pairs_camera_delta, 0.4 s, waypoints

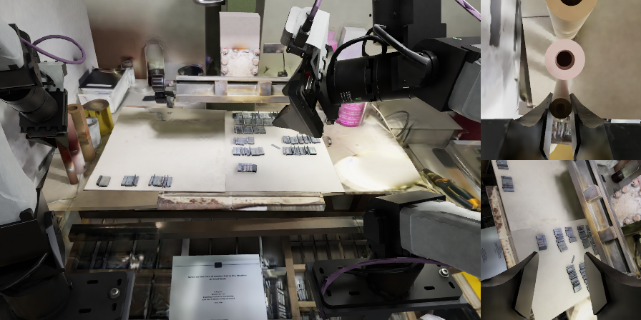R 68 -86 528, -83 -1 56, 28 -87 40, 56. L -379 -41 710, -13 22 97, 99 -5 14, 19. Camera 544, 5 -79 -61

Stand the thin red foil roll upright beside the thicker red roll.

R: position x=-1 y=+0 z=+0 rotation rx=-0.6 ry=+0.2 rz=+0.1 grip=+1 | L: position x=-1 y=-1 z=+2 rotation rx=-0.2 ry=-0.2 rz=-0.3 grip=+45
